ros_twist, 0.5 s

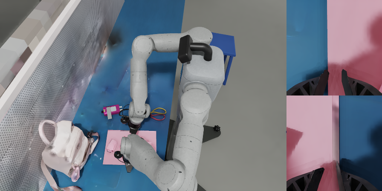R 293 133 22, 19 2 -98, 15 -99 1, 20. L 264 328 23, 10 2 -99, 16 -99 0, 20. Camera 119 661 1174, 11 -57 -82, -98 -19 0

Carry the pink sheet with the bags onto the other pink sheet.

right_twist: {linear: {x: 0.002, y: -0.025, z: 0.144}, angular: {x: -0.01, y: 0.00, z: 0.00}}
right_gripper: {position: 0.037}
left_twist: {linear: {x: -0.005, y: 0.025, z: 0.144}, angular: {x: -0.01, y: 0.01, z: 0.01}}
left_gripper: {position: 0.037}
